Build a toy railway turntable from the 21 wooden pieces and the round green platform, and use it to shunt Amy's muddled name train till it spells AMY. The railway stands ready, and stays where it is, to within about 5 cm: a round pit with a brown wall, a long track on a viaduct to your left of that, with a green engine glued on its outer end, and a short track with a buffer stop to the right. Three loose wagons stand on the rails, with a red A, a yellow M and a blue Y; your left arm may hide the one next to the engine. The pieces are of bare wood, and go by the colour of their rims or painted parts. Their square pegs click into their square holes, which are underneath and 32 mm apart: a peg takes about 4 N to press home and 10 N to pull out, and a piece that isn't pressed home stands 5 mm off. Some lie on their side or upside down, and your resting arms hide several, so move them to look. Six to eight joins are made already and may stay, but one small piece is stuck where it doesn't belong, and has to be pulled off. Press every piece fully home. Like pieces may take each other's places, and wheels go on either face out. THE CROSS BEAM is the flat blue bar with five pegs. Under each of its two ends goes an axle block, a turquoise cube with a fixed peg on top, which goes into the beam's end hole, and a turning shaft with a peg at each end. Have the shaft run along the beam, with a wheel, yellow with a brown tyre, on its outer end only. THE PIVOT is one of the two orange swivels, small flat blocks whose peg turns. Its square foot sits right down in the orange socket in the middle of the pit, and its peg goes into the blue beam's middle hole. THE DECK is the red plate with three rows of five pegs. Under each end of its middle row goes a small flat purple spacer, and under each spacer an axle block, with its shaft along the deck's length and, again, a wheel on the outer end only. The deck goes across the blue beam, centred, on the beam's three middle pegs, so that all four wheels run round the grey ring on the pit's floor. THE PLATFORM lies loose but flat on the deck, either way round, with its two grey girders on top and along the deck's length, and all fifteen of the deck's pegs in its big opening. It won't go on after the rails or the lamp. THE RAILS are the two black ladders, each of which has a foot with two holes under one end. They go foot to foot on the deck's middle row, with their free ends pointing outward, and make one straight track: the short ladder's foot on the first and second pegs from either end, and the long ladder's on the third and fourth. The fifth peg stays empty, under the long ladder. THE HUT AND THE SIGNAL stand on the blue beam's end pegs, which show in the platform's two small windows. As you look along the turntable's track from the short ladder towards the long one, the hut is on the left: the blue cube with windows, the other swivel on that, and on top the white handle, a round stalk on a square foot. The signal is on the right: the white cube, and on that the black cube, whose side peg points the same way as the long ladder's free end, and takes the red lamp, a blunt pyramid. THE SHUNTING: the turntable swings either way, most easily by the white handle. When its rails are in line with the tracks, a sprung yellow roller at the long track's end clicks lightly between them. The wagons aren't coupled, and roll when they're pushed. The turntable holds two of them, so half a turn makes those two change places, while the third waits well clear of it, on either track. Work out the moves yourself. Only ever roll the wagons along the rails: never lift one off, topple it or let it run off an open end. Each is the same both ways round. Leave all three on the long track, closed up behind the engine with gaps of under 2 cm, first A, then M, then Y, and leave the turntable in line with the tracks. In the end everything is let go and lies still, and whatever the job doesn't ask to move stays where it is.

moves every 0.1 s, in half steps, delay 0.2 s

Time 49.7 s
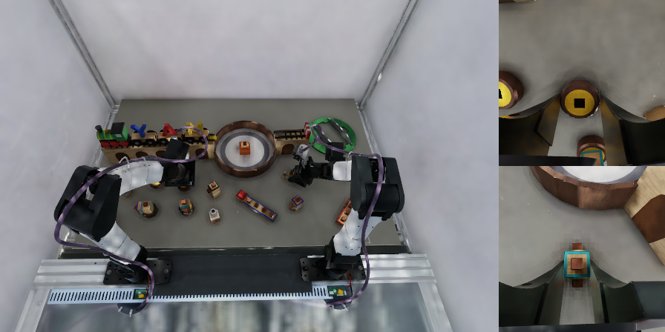C558 R541722377422550537542499591031 L440723370500588548600500500052

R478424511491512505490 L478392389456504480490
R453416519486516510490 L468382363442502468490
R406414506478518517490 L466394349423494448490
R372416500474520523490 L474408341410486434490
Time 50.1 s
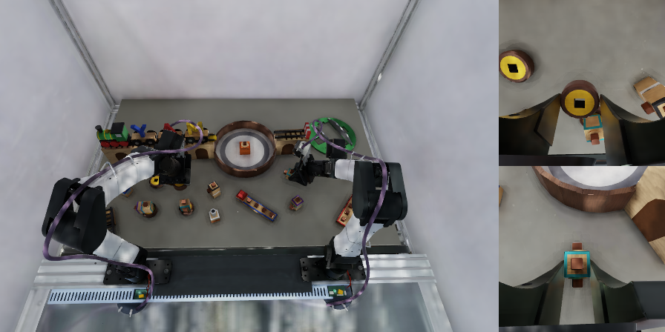C558 R538715376422551536544504589031 L438707363507592539600492500052

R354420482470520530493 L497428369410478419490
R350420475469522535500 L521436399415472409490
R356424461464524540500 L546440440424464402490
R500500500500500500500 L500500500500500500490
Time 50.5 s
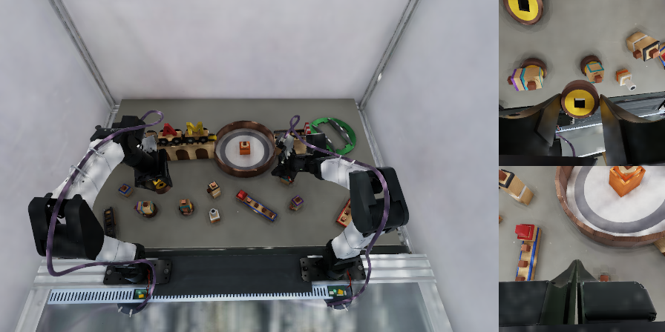C558 R516706371418548530545523586000 L430694349533594511591465522052

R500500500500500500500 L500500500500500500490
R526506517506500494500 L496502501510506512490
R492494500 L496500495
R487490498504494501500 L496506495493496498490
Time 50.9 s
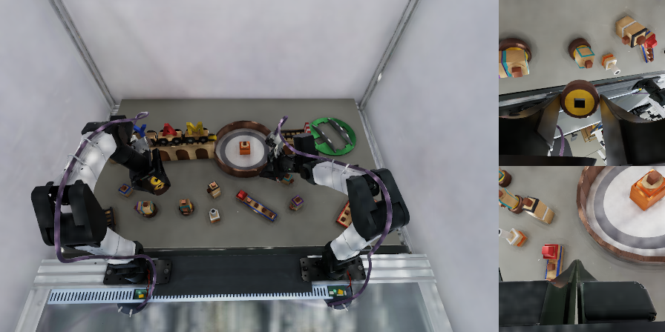C558 R512705370417547530547530583000 L431692349541591507587458527052

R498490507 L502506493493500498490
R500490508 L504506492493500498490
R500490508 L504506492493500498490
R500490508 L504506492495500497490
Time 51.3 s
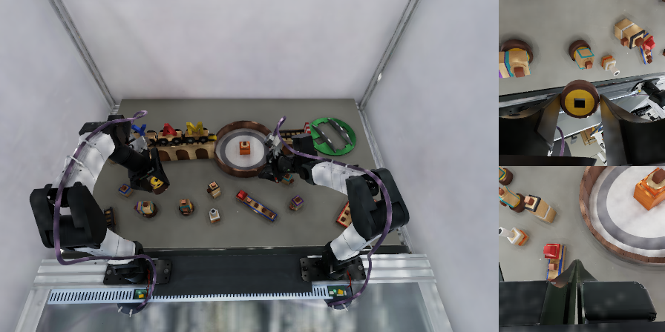C558 R510705368416547528545530584000 L430692349541591507586458529052

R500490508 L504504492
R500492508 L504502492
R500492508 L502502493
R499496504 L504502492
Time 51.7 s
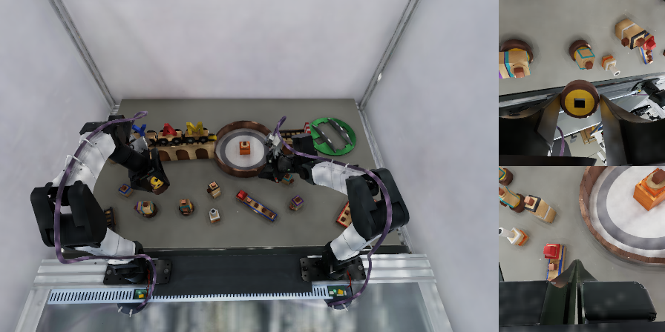C558 R510704369416547529545530584000 L430692349541591507586459529052

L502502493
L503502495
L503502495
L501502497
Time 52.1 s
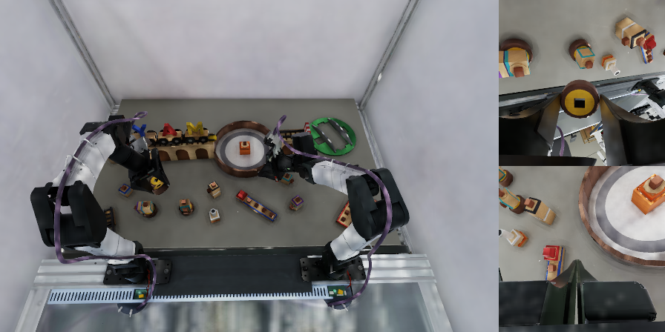C558 R510704369416546529545529585000 L430692349542591506586459529052

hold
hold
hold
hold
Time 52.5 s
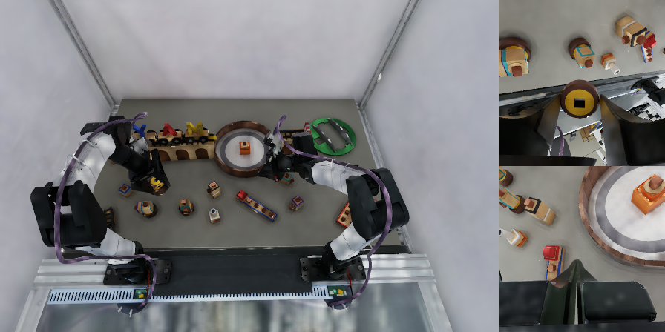C558 R510704369416546529545529585000 L431692348542590505586458529052

R530494495481522479514
R562486491464546457511
R570472495467552454531
R568460498476550457520
R562474485480544462535
R561492479478540463521
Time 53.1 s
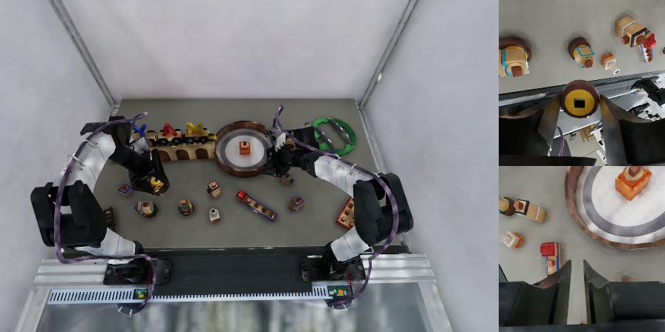C558 R516697372429560537562528574030 L431692348542590505586458529052

R568498475477542461535
R572494476481542460521
R590492468483550453529
R607490460483554445515
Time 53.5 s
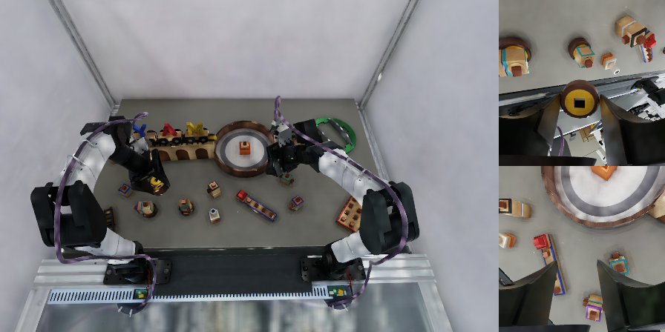C558 R523695370445573541576523561069 L431692348542590505586458529052

R607490454488554447511
R605488453493548450500
R578494461497536463500
R554496473498526473500
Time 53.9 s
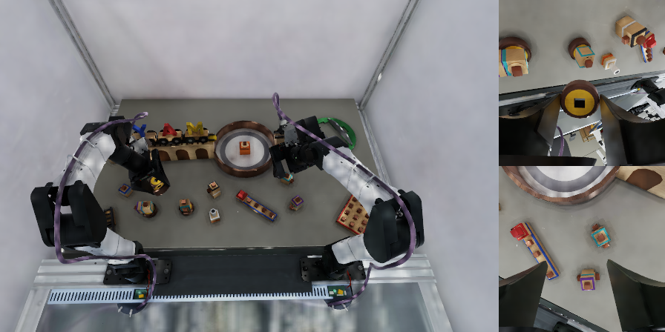C558 R534693366470584545590509544083 L431693348542590505586458530052

R533500484499518484500
R522502489498512488500
R517500493501510491500
R515500493501508491500
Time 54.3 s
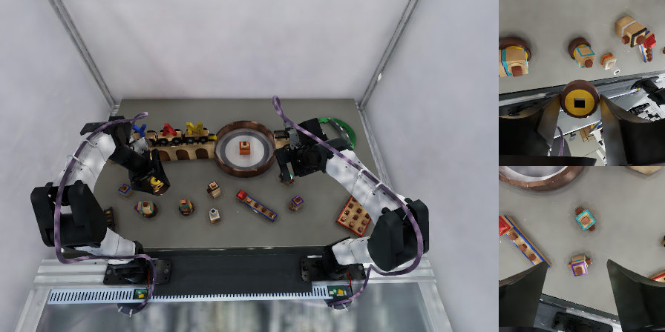C558 R539693363480586546593502537083 L431693348542590505586458530052

R513498494502508493500
R511500495501506496500
R507500496
R503504497
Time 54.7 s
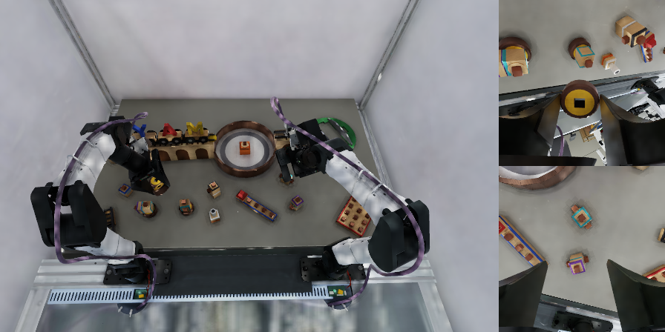C558 R540692362484587548594498534083 L431693348542590505586458529052

R501506497
R499506498
R499506498
R499504498
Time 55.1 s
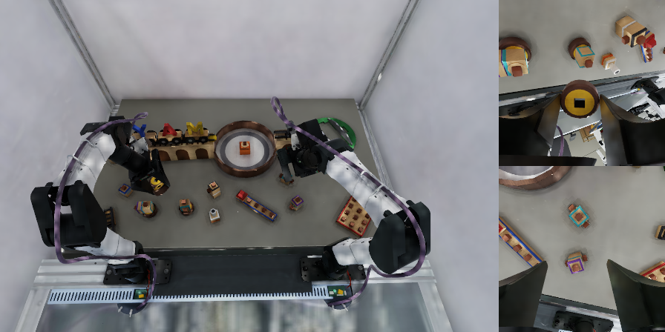C558 R541692362485587548594498533083 L431693348542590505586458529052

R499504498
R499506498
R499504498
R499504498
R499504498
hold
hold
R499502503
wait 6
R504490505473474473492
R511480507445448444492
R493488540434430435475
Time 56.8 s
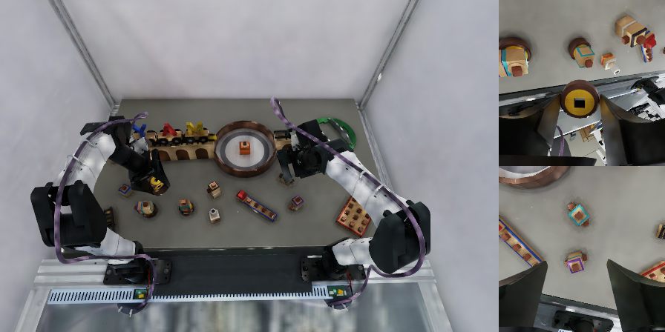C558 R541693362486588546594497534082 L431693348542590505586458529052

R480506557434422435480
R486550536434424441480
R490574528433426445493
R500596506438440454495
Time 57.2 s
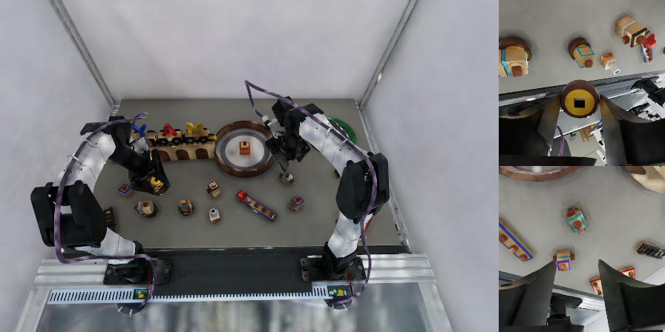C558 R535696376501599515575489565056 L431693348542590505586458529052

R506602492444450461500
R513558481462468472500
R514510483480480483500
R510476491493488490500
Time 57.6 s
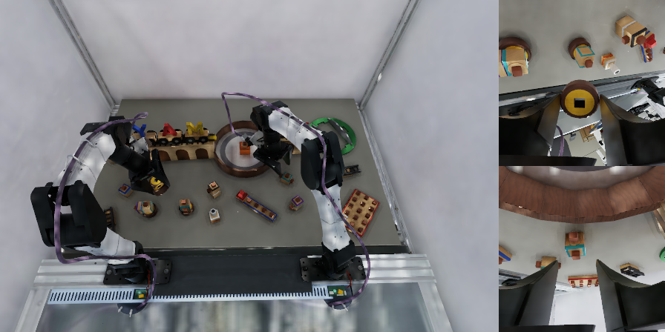C558 R533716378519598489555499583052 L431693348542590505586458529052

R509464495498492494500
R506464494500494494500
R508468491498496494500
R506472492498496494500
